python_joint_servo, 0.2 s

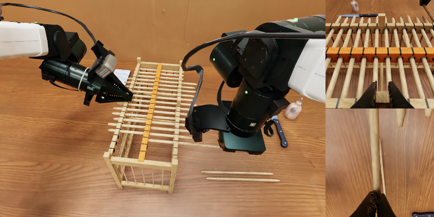R joints 23 82 72 -77 3 -66, 232 -162 175, 7 -2 -100, 100 -3 7, 5. L joints -3 110 83 -62 65 89, 351 80 187, -4 -91 -42, -100 4 0, 12. Camera 23 -31 523, 66 3 -75, 7 -100 2
right.servo_j([0.406, 1.437, 1.256, -1.342, 0.046, -1.150])
right.gripper.move(0.005)
left.servo_j([-0.048, 1.919, 1.452, -1.090, 1.143, 1.555])
left.gripper.move(0.012)

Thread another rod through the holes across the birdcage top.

right.servo_j([0.405, 1.443, 1.258, -1.341, 0.037, -1.145])
right.gripper.move(0.000)
left.servo_j([-0.049, 1.943, 1.464, -1.105, 1.139, 1.566])
left.gripper.move(0.000)
